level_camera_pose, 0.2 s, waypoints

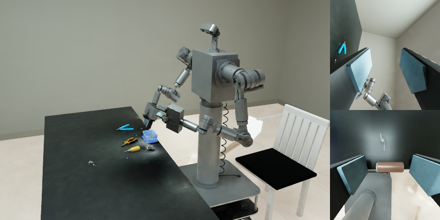R -127 832 1967, -32 94 -13, -36 1 93, 66. L -33 587 1590, -82 -21 53, 4 -95 -31, 43. Camera 854, 0 34 94, 100 0 0
R468708742468594487464501593066 L492647647418479553504405469043

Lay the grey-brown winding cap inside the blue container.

R468709742468594488464500593065 L492647647418480553504405470042
